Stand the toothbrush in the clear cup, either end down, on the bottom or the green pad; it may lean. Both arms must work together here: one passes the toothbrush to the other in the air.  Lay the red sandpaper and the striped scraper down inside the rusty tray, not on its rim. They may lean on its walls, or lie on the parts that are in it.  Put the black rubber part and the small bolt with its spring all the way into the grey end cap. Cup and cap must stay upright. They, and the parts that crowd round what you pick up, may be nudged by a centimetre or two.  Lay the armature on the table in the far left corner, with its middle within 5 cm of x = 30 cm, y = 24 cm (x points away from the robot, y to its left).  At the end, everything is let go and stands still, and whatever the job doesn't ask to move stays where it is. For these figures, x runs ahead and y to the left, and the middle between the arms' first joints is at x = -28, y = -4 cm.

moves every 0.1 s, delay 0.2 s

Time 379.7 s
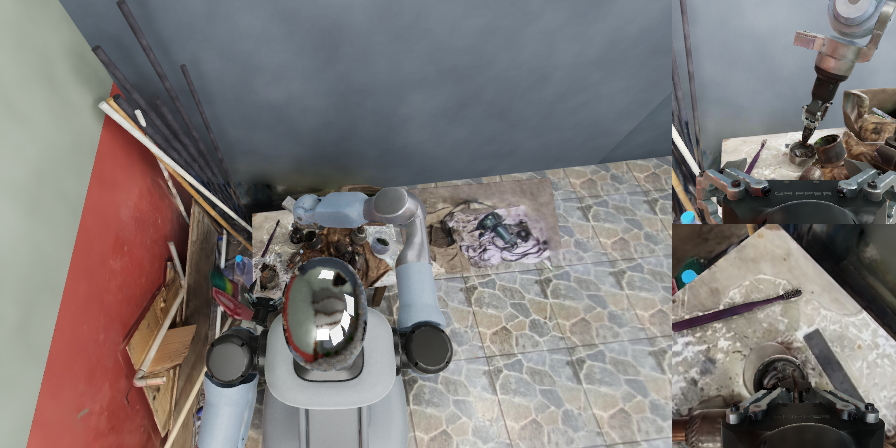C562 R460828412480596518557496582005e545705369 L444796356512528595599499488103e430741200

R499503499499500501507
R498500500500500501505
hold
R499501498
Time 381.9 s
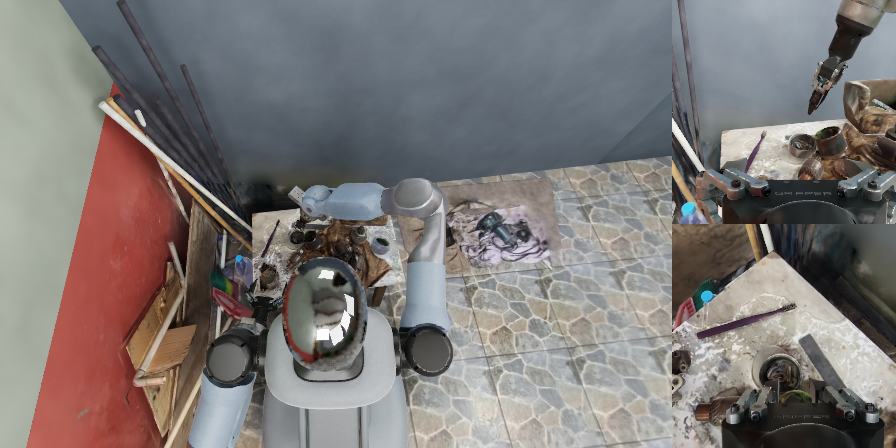C562 R472802411465591521561506579034e570688363 L443800360513540591599499486103e416748209

R539460484502505523500e579489457 L489498550483504506500e462564570
R540460484502505523500e574495450 L488498553483504507500
R541460485502506523500 L486497556483504507500
R541460487501506524500 L485508552478506509500e376438660
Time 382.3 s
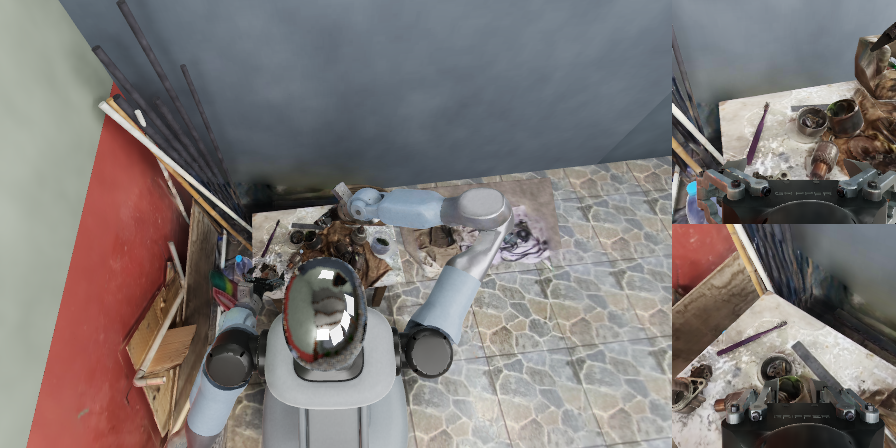C562 R486787407441576526562523575034e599686349 L439802375514560579599499484103e400758231

R538462487501506522500 L478514555473506512460e405415668
R537464490502506520500 L466514560471505514460e435395667
R527472491502504516500 L454518561470503516460e464379657
R521481495501503511500 L442522562466500518460e489360655
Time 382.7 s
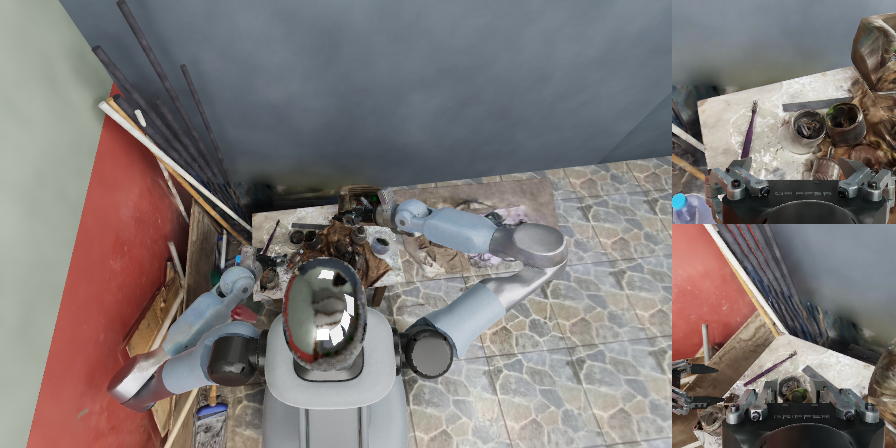C562 R502770403422552533558542570034e622691328 L445806389521576562596496472074e370750273

R509491496500501506500 L432531558464498520467e511346652
R503498499 L419538557462496523480e533337652
L409534555466494525493e544342636
L396527556471493527500e552348618
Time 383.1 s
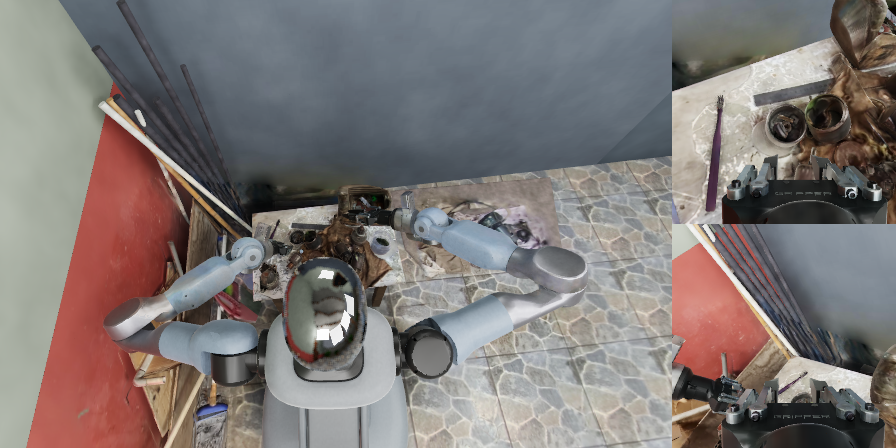C562 R507765402418544536555547569034e628694318 L458818394529589535591487460031e369731310

L386511558481490527500e545366586
L386495558490489525500e535390556
L403484552498489519500e523421529
L443483534502493511500e510461508
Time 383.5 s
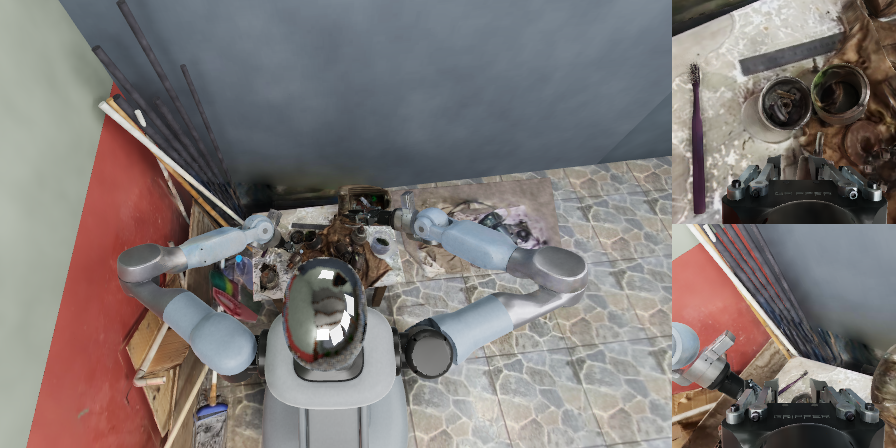C562 R507765402418544536555547569034e628694318 L445827399515598514593491463030e375713331

L485495507500499503500
hold
hold
hold
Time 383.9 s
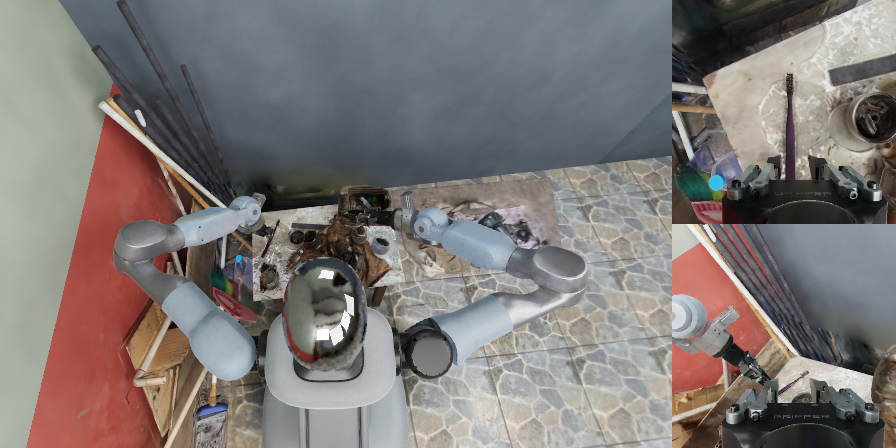C562 R507765402418544536555547569034e628694318 L431823407505599516595501468030e379698337

hold
L499511503500498500500
L498522506500497500500
L500528504
L500526503e517500517
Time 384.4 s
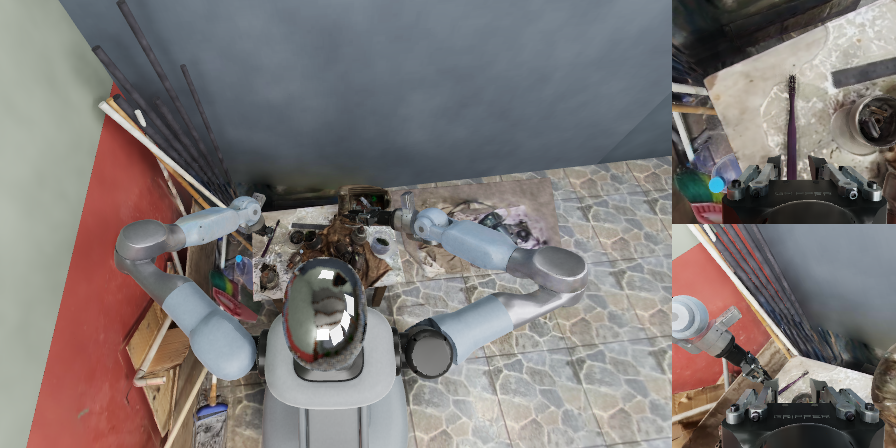C562 R507765402418544536555547569034e628694318 L430828409505599517596501471030e381699340

L500519502e517493516
L497512502
L498506502501499501469
L500503500500500500469
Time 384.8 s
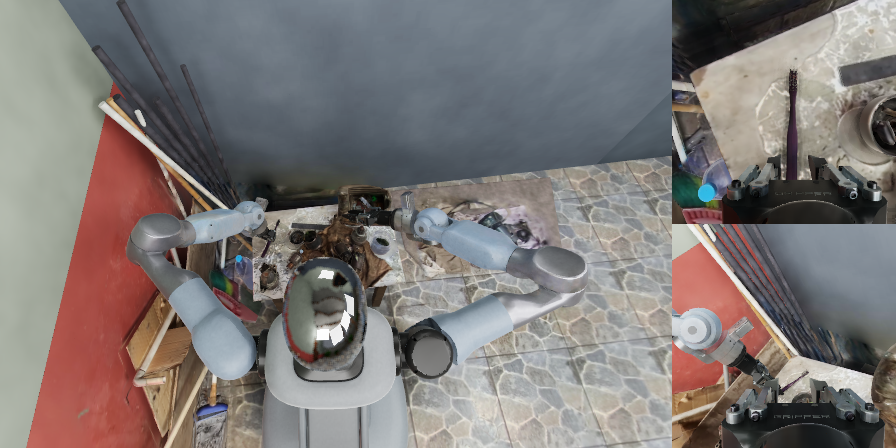C562 R507765402418544536555547569034e628694318 L430834410504599516596501471030e385700343

L500501498500500500480e503497502
L500501499500500500489
L500501498500500500489
L501501499499500500489
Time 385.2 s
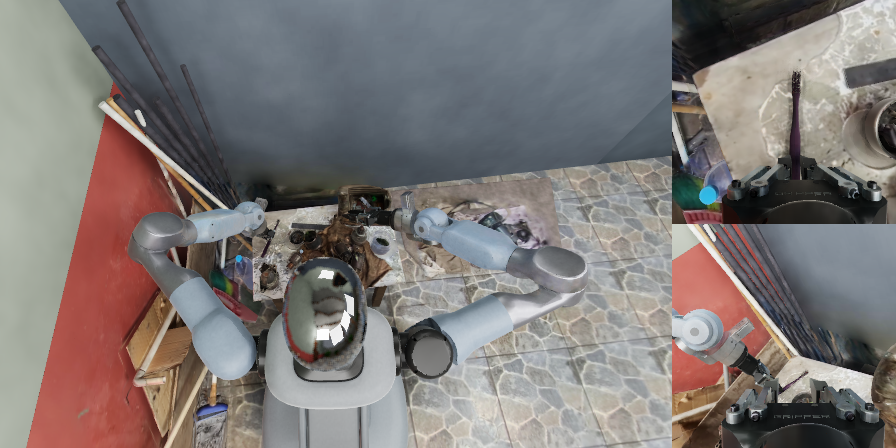C562 R507765402418544536555547569034e628694318 L430835410504598517596501471011e386699344

L501493499
L500485499
L500475500
L501470500e502471496
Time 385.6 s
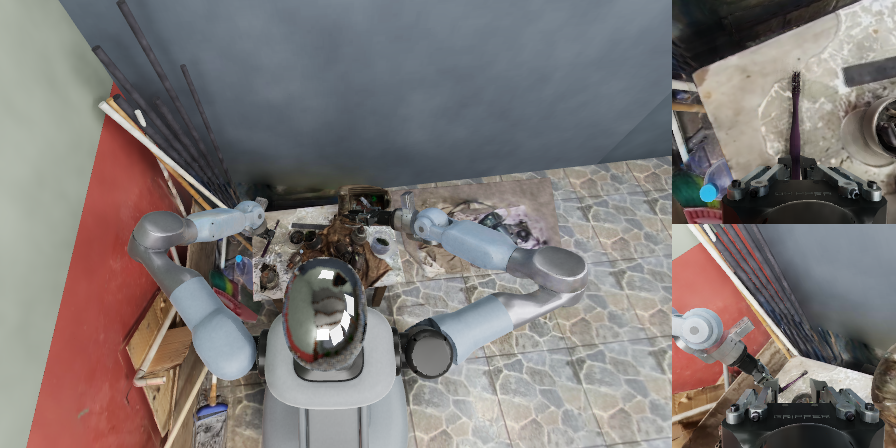C562 R507765402418544536555547569034e628694318 L430832410504599516596501471011e386696344

L502474501e507470499
L500479501
L500490499
L501497499e502494500
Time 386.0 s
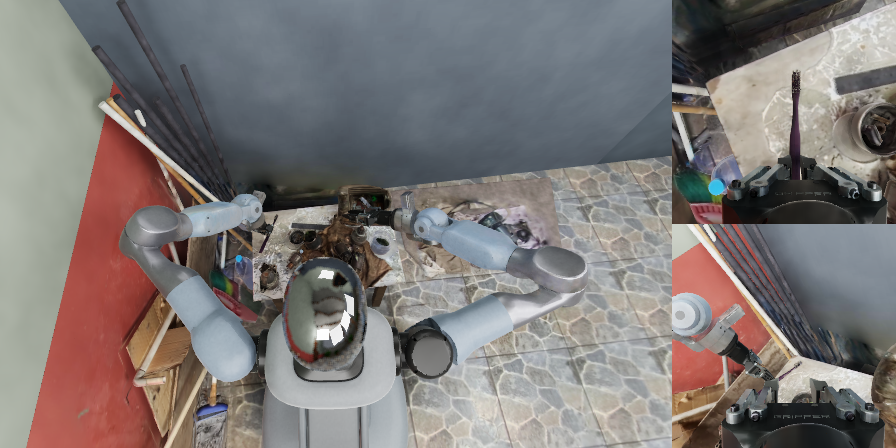C562 R507765402418544536555547569034e628694318 L430822410504599516596501471011e387688343

Le503496501
hold
hold
hold
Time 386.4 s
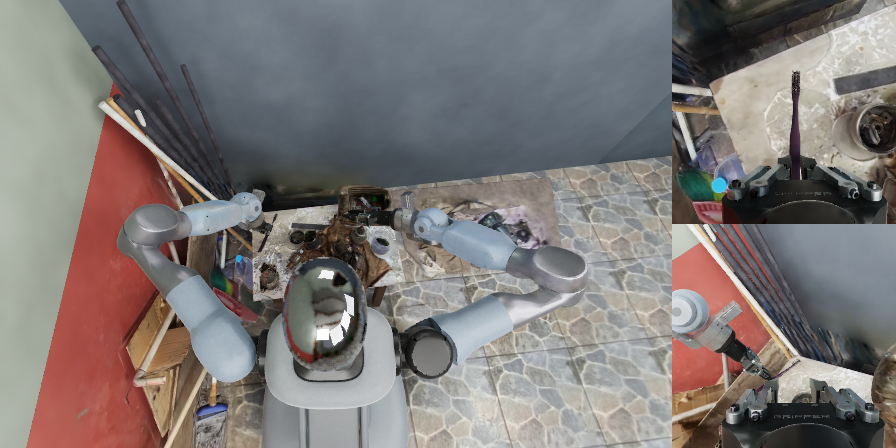C562 R507765402418544536555547569034e628694318 L430821410504599516596501471011e387687342

hold
L508491499504502498490
L514482498508503496490
L524469495513505493490
L532461494516506490490e477485469
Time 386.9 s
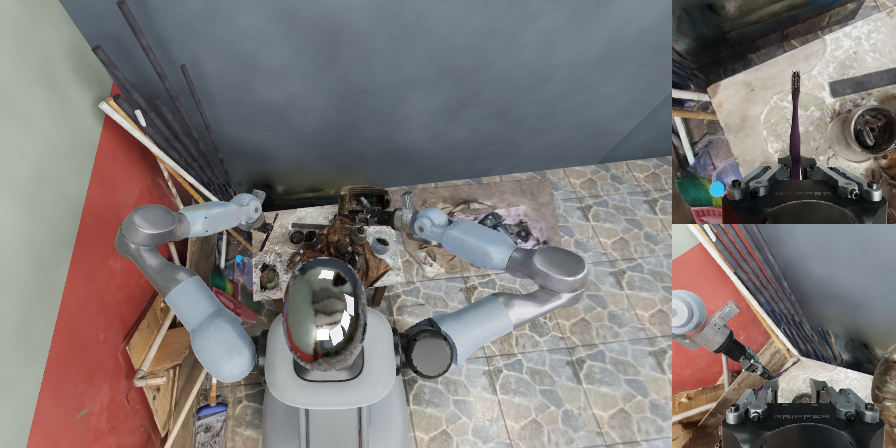C562 R507765402418544536555547569034e628694318 L434816410508597525595500468011e383685337

L541459491518507489490e477491469
L544463489519508489490
L550469486518508489490
L552471487518508489490
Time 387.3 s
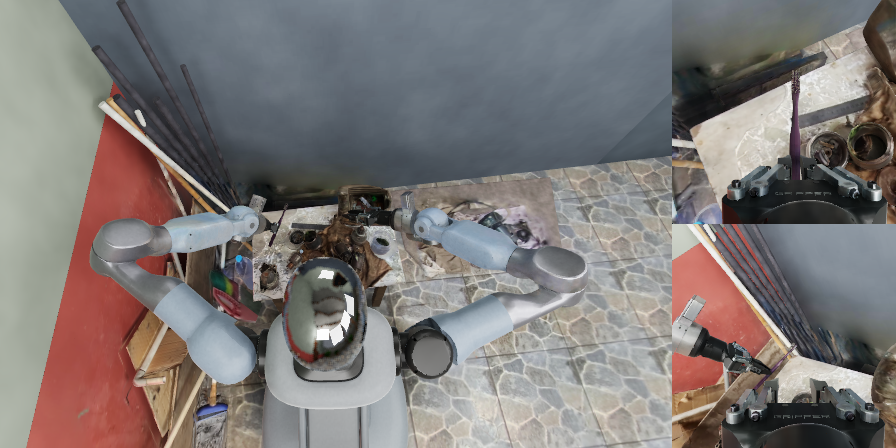C562 R507765402418544536555547569034e628694318 L450800409525584549591497459011e376684328

L554476486518508489490e490522495
L554481485518507489490e494527502
L555483484517507488490
L556484484517508489490
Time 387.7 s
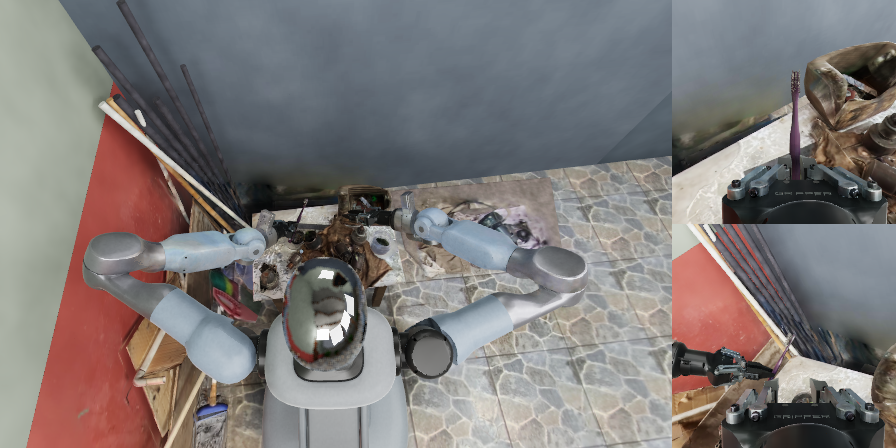C562 R507765402418544536555547569034e628694318 L472789407543561567585497448011e373690327

L552486486516507490490
L549487487515507491490e515530524
L536491490511505493490e511528516
L524495494507503494490
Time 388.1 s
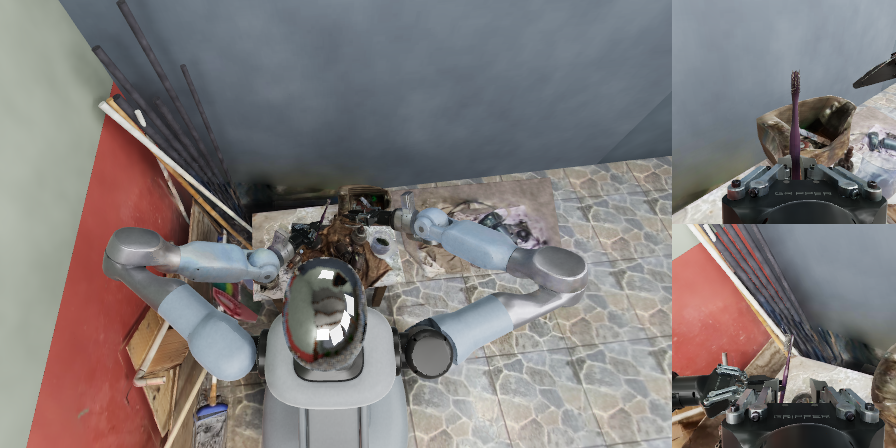C562 R507765402418544536555547569034e628694318 L493781402557537574579500439011e377699335

L511498499503501498490
L502501500
hold
hold
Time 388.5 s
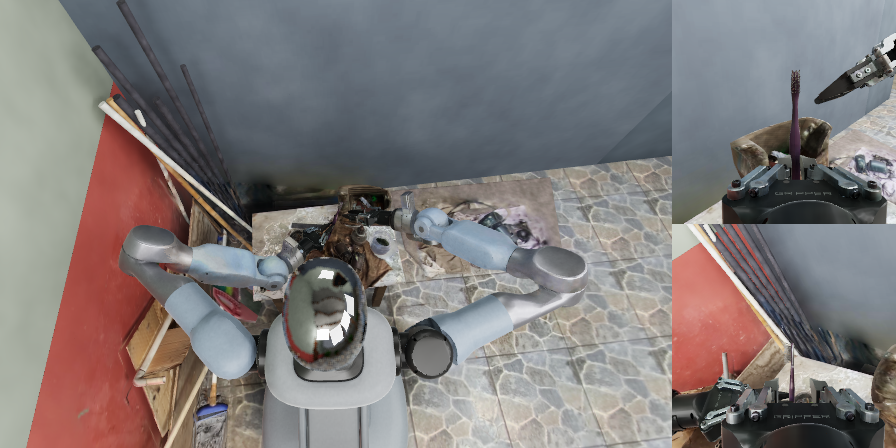C562 R507765402418544536555547569034e627694319 L497780401559532574578500437011e380704338

hold
R491505504
R482510508
R479513509
R481513510
R490508506500501499466
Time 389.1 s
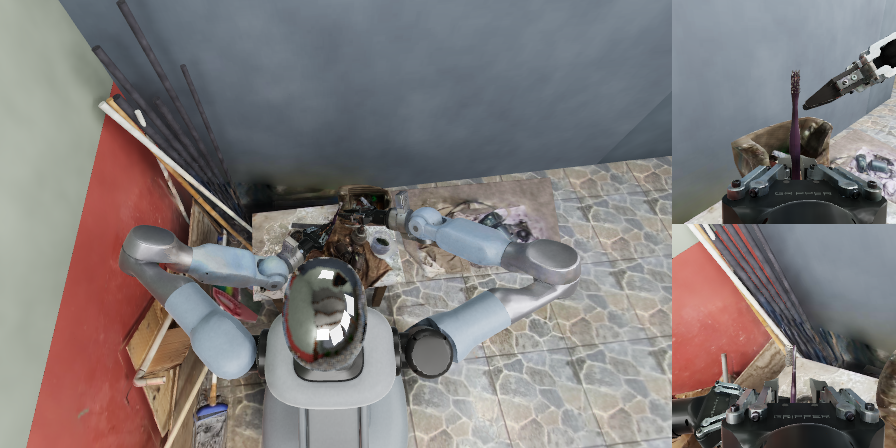C562 R501768404417544536555547569034e625694324 L497780401559532574578501438011e380704338

R498503502500501499466
R500499499500500500478
R501500500500500500493
R501500500500500500493
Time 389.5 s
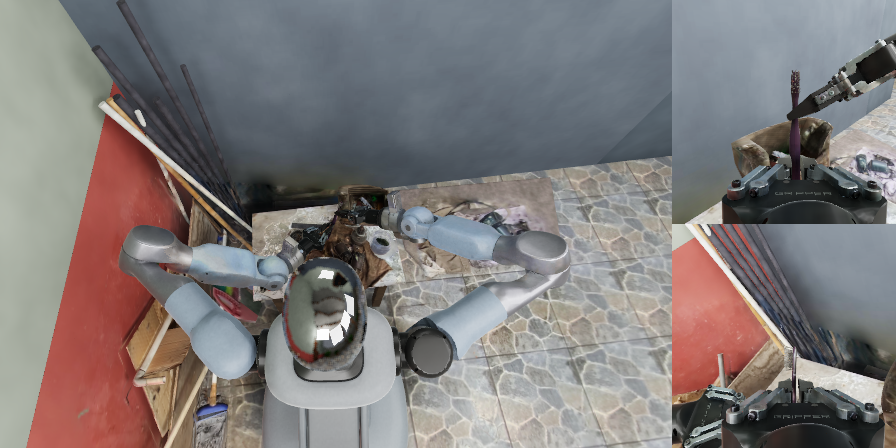C562 R498770405418544536555547569008e622694328 L497780401559532574578501438011e379704338

R501500501500500500493
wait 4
L500501501500500500525
L500501501500500500525
L500501500500500500521
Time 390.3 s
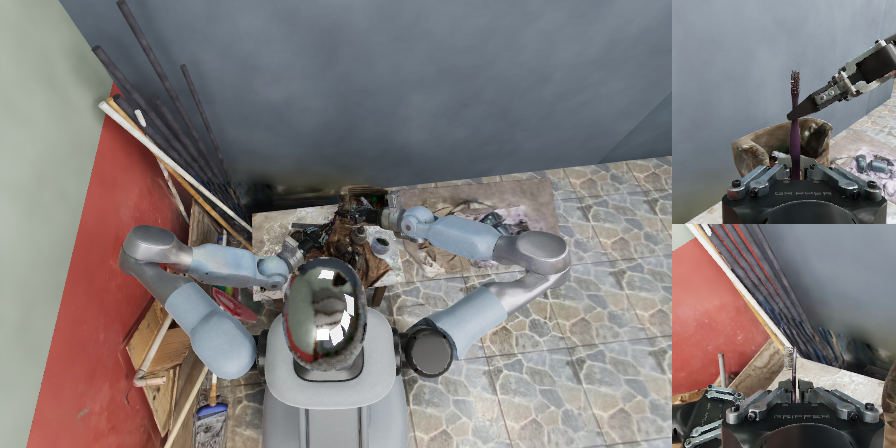C562 R498770406418544536555547569008e622694328 L497780401559532574578501438014e379704338

L501500499500500500506
hold
L502501498
L502501498
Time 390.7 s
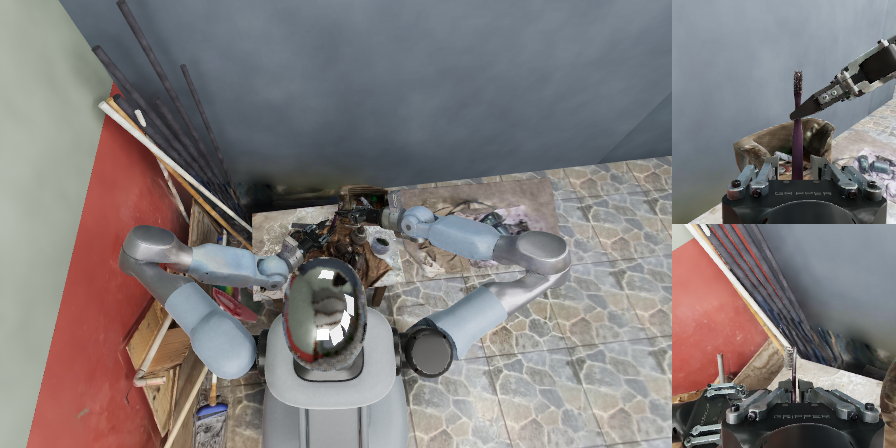C562 R498770406418545536556547569008e622694328 L497780402558531575579501438035e379703338

R506500503499500496493 L495497489496500503525
R513501506498501491493 L487494481491499506525
R524498515498502485493 L477496475486498508517
R530498518496502481493 L469502474482497511500
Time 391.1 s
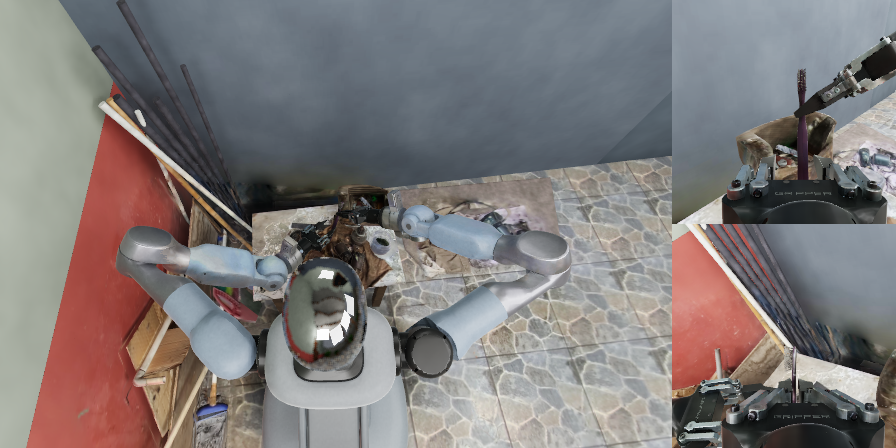C562 R501771407421551535559544568008e622692328 L493780399556539573580500439055e377700334

R532499522496503479493 L463514480481496513477
R533503522496503478493 L461522486481497513476e485494475
R531511519496502477493 L457529489480496513507e489499481
R529516519496502477493 L456529493481495513519
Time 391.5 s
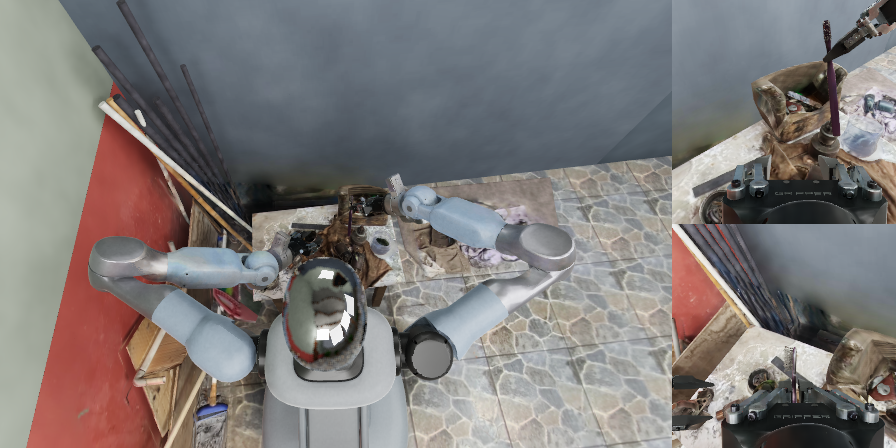C562 R514773413442574533572528563008e617683331 L478788388542569559583498444040e371692324

R526521516496502479493e461464527 L460531495481496514516
R524522515496503480493e454463527 L461533495481496514505
R522517512497502483493 L472538500481496514500e524494533
R515512510498501488493 L483542504482496514500
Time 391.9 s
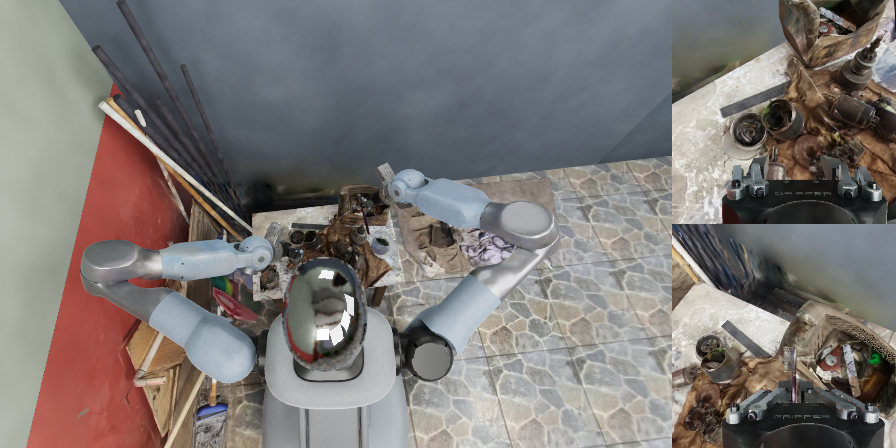C562 R525783420472591529580506560008e604671340 L460804383521592533587498451059e374690327

R508506506500501494493e477483508 L494536507486497510500
R502503502e479480503 L499528507490497507500
R503499501 L500515504495499504500e521496520
L500505502e510494508
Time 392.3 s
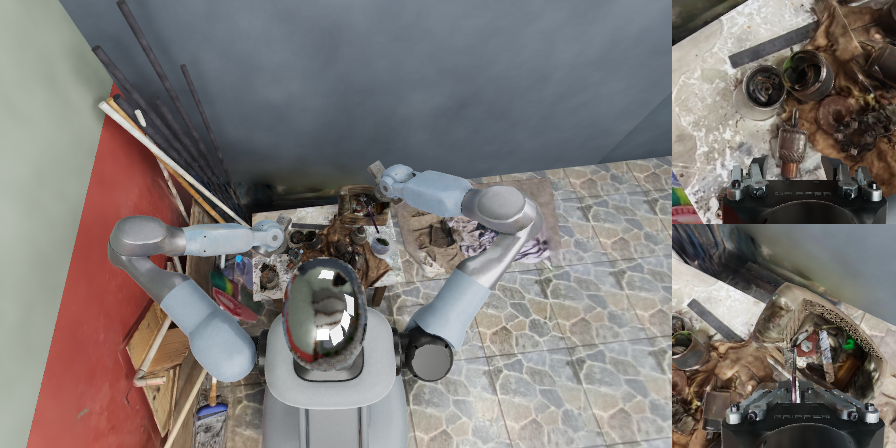C562 R527785422479593529581500559008e595666344 L457816384508598517589500455059e382689338

hold
hold
hold
hold
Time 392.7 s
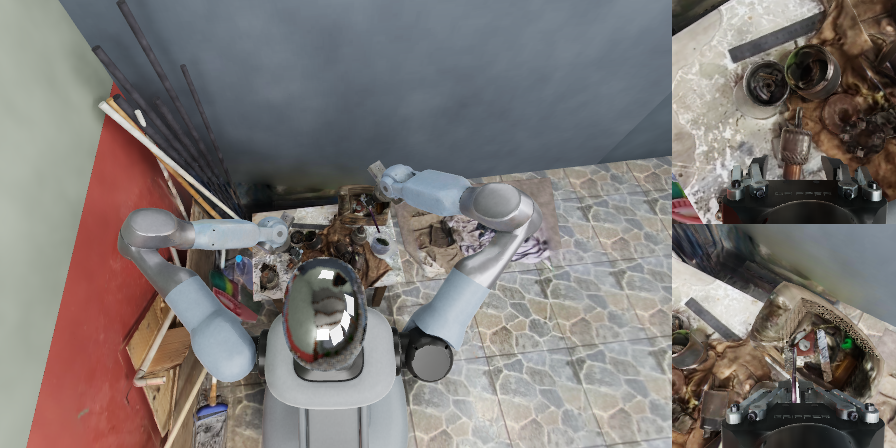C562 R528785422479593529581499559008e593664344 L457817385507599515589501455059e386688342

hold
R502508497
R504517494
R508531488e493502506
R509538485e492504509
R510539483
R509538484
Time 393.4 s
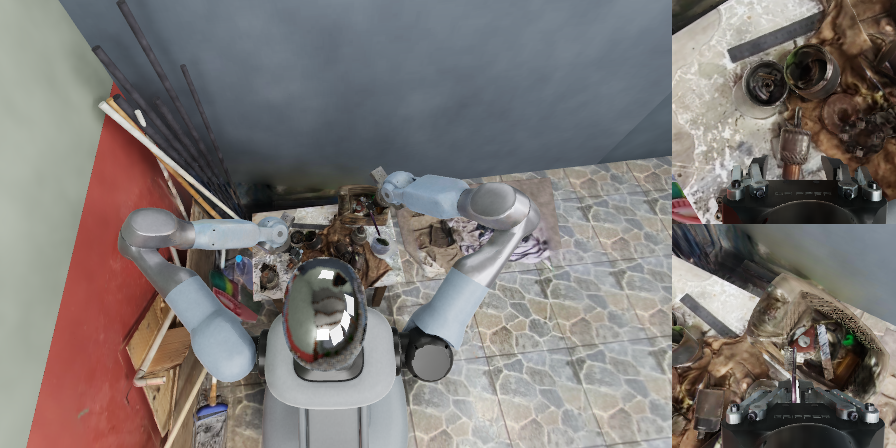C562 R530794420479593530581499559008e592665346 L457817385507599515589501455059e386688342

R507530487
R505523489
R503516493
R503514493e497504504
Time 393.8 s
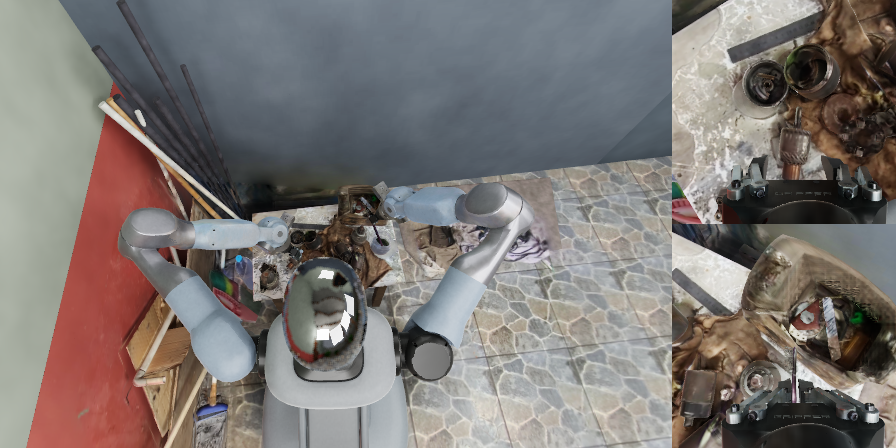C562 R533806416479593530581499559008e592670349 L457817385507599515589501455059e386688342

R503509495499500500519e497501503
R501505496499500500519
R500502498499500500516
R500502498499500500505
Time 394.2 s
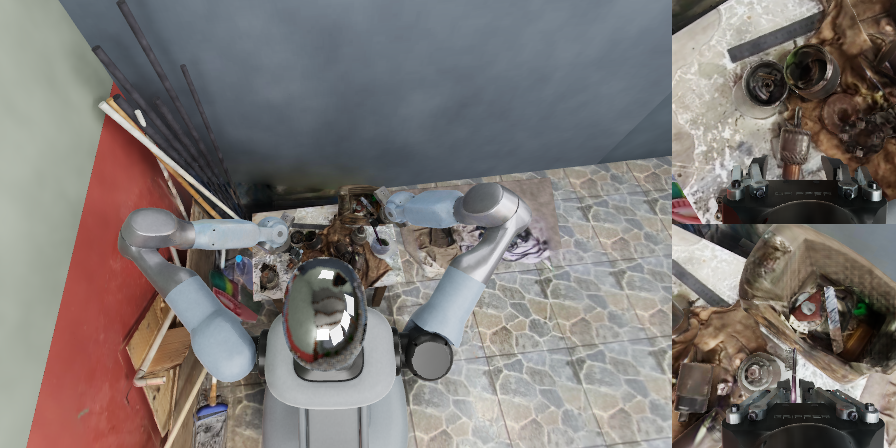C562 R534809415479593529581500559021e592671349 L457817385507599515589501455059e386688342

R500502499
R500502499
R500502498
R500502498
R500502498
R500502498
R500502498
R500502498
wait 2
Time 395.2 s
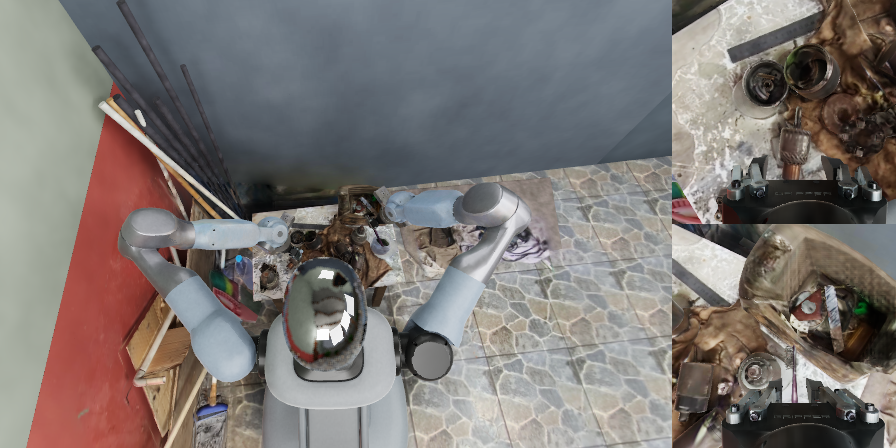C562 R534809414479593529581500559026e592670349 L457817385507599515589501455059e386689342

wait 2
R502489496 L501505501500504500500
R504478493 L502511502500509500500
R507464491 L502521502500510500500
R508458488 L502528502500509500500e519501516
R507464490 L501528501499505500500e522499517
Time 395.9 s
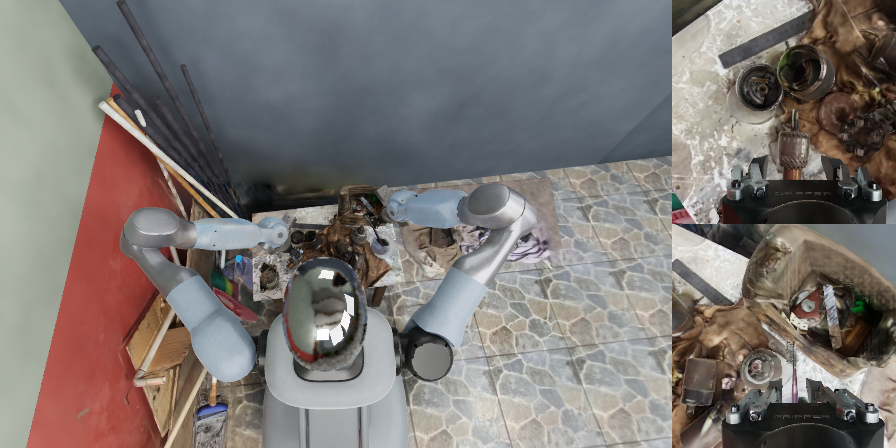C562 R536800411479594528581500559026e595665343 L459823386510598515583500444059e389690345

R504473492 L498522503
R503487495e494484491 L499516503
R500495499e488486498 L500513501
L500507501500500500460e510498506
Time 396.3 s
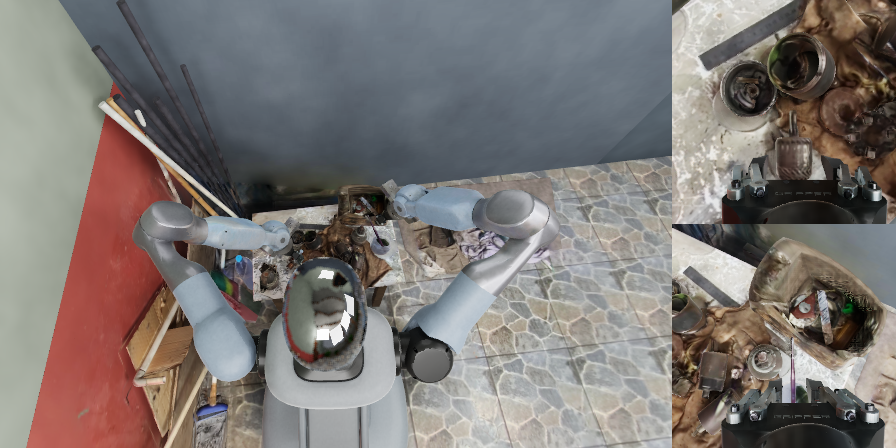C562 R537791408478593528581501559026e597659337 L459830387510599514581500442059e394690349

L500503500500500501460e508495504
L499500501501500501460
L499500501501500500460
L500500500500500500460
